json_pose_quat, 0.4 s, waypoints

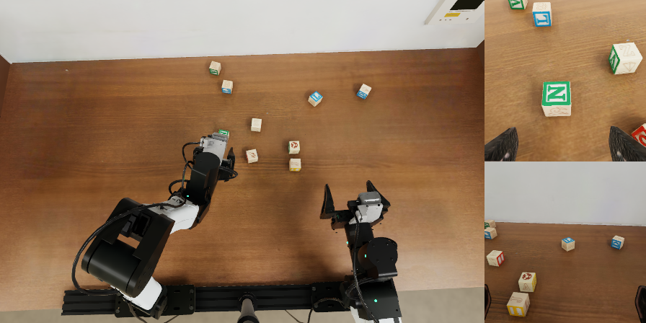R 244 -232 183, 99 5 -11, 5 -100 0, 100. L 396 81 69, 83 -22 -51, -26 -97 0, 66. Camera 57 22 929, 33 -1 -94, -3 -100 0
{"right": {"position": [0.244, -0.232, 0.183], "rotation": [0.017, -0.746, -0.021, -0.666], "gripper": 0.100}, "left": {"position": [0.396, 0.081, 0.069], "rotation": [0.063, 0.862, -0.114, 0.490], "gripper": 0.066}}

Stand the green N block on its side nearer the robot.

{"left": {"position": [0.454, 0.074, 0.019], "rotation": [0.054, 0.867, -0.104, 0.484]}}
